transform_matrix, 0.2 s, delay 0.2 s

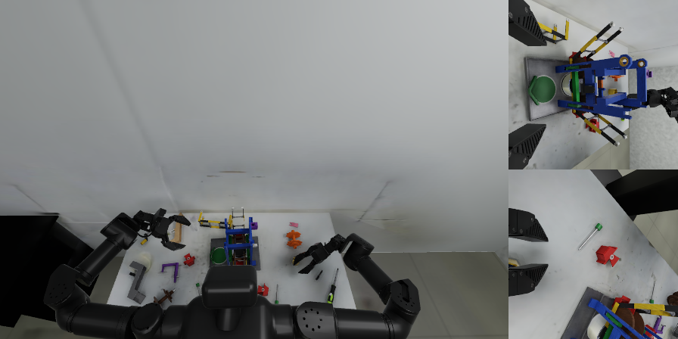R 266 -312 99, -18 54 -82, 85 50 14, 34. L 383 224 216, -3 -82 -57, -100 4 0, 107. Camera -91 -56 1232, 67 -3 -74, -2 -100 2
right matrix: -0.488 0.853 -0.184 0.266 0.672 0.502 0.544 -0.312 0.557 0.142 -0.819 0.099; gripper: 0.034
left matrix: -0.023 -0.999 -0.034 0.383 -0.574 0.041 -0.818 0.224 0.819 0.001 -0.574 0.216; gripper: 0.107

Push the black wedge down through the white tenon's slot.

right matrix: -0.613 0.782 -0.112 0.254 0.730 0.615 0.300 -0.364 0.303 0.102 -0.948 0.085; gripper: 0.035
left matrix: -0.022 -0.999 -0.035 0.383 -0.574 0.042 -0.818 0.224 0.819 0.002 -0.574 0.216; gripper: 0.106
